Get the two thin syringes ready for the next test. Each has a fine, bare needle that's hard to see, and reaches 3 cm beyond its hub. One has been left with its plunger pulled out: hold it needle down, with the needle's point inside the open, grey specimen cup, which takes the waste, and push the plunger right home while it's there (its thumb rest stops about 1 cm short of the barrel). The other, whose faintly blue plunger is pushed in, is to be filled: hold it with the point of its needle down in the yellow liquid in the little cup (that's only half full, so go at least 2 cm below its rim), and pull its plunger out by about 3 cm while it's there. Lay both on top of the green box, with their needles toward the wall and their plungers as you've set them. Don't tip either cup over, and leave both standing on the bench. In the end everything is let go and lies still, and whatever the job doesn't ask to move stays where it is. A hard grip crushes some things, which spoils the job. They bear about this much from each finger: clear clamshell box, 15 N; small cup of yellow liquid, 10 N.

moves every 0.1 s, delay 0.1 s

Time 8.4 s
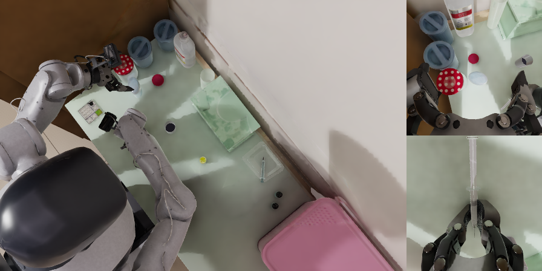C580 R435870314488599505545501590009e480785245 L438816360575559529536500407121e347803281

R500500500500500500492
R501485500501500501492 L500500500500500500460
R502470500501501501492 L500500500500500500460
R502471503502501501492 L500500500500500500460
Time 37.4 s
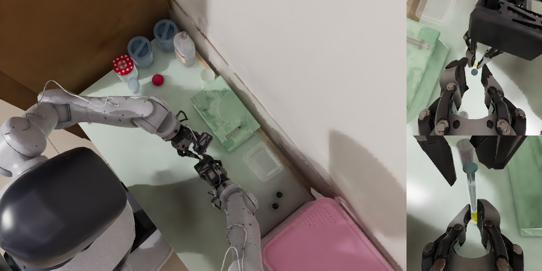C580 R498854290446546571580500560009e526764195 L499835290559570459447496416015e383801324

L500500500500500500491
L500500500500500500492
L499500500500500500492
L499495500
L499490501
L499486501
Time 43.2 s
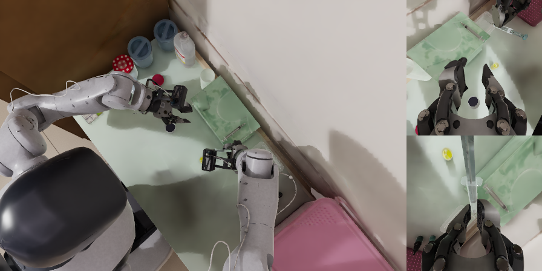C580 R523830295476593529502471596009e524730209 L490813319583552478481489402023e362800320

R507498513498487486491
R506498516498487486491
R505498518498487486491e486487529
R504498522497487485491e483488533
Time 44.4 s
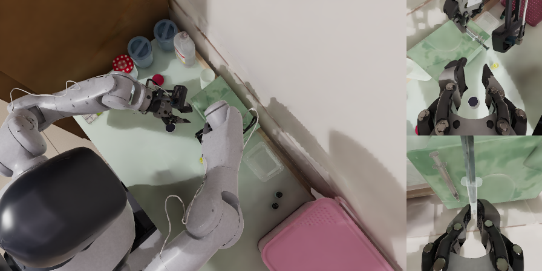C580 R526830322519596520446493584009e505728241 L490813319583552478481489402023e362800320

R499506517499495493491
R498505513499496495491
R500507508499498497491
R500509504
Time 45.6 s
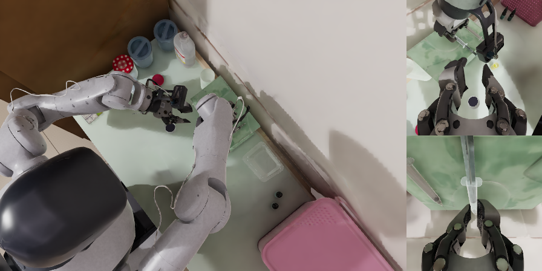C580 R525836329526594520440499580009e499736248 L490813319583552478481489402023e362800320

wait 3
R500502500
R500504500
R500506500
R500506500
R500505500
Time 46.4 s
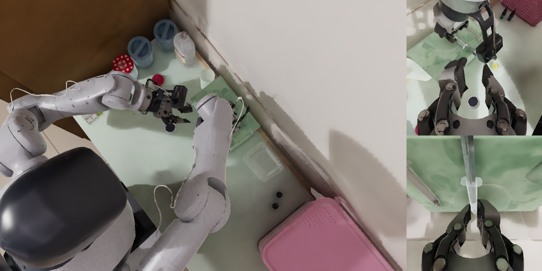C580 R525838329527594520440500580009e499737248 L490813319583552478481489402023e362800320

R500505500
R501505500
R500505500
R500505500
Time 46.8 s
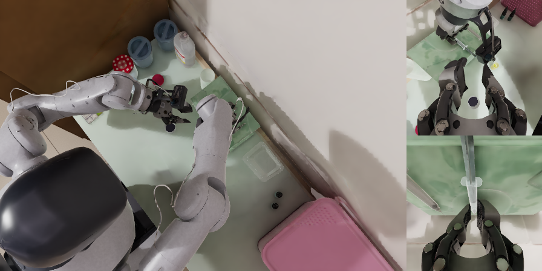C580 R525840329527594521440500580009e499738249 L490813319583552478481489402023e362800320

R500500500
R500500500
hold
hold
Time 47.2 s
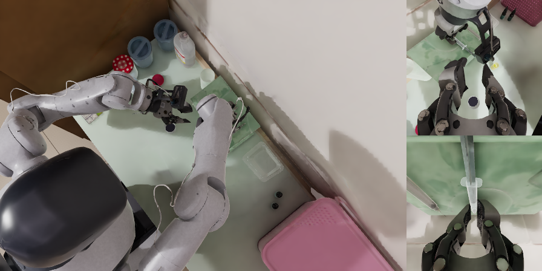C580 R526840329527594521440500580009e499738249 L490813319583552478481489402023e362800320

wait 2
R500500500500500500517
R500499500500500500517
R500499500500500500514
hold
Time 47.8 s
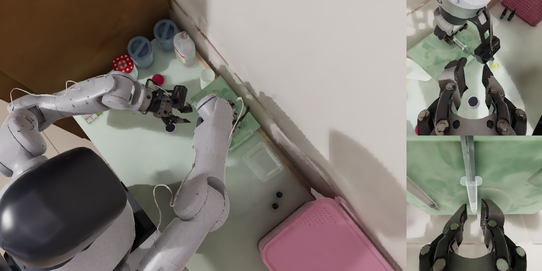C580 R526840329527594521440499580023e499738249 L490813319583552478481489402023e362800320

R500490499
R500481499
R504470498
R507464496
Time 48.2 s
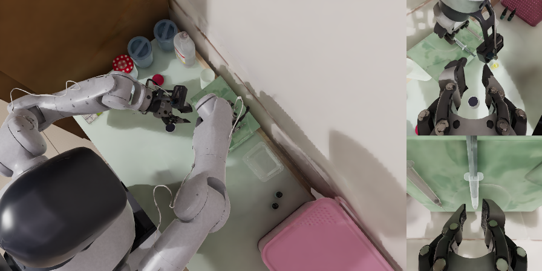C580 R525834328527594520439500580025e499734247 L490813319583552478481489402023e362800320

R508466495
R508471496e508481488
R505483498e506491492
R502492501
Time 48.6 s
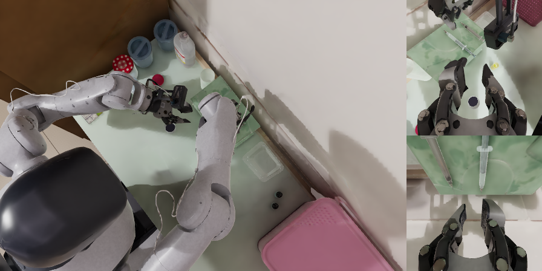C580 R528825326527594520440500580025e501727244 L490813319583552478481489402023e362800320

R500498501
R500498501
R500498501
R500498501
R500498501
hold
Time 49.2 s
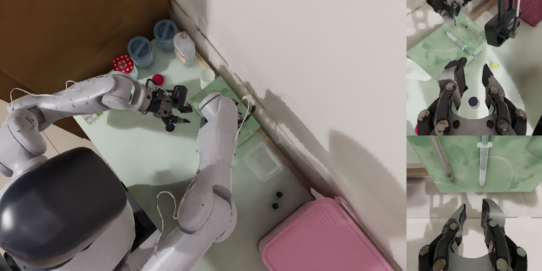C580 R528824326527594521440500580025e502726244 L490813319583552478481489402023e362800320

hold
hold
hold
hold
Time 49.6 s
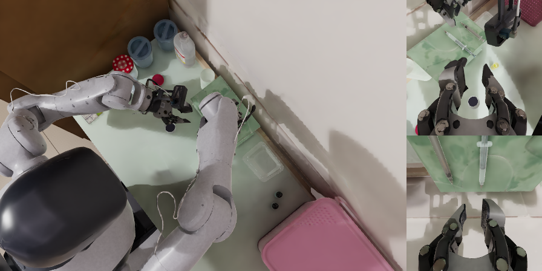C580 R528824326527594521440500580025e502726244 L490813319583552478481489402023e362800320

hold
hold
hold
hold
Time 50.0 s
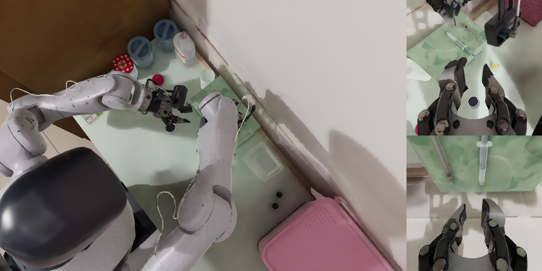C580 R528824326527594521440500580025e502726244 L490813319583552478481489402023e362800320

hold
hold
hold
hold
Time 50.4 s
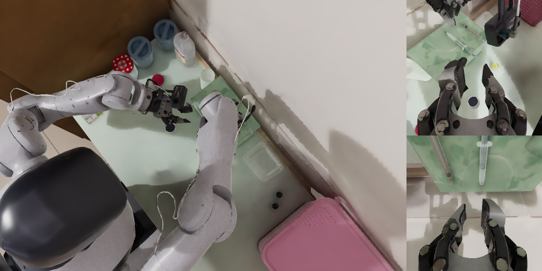C580 R528824326527594521440500580025e502726244 L490813319583552478481489402023e362800320

done
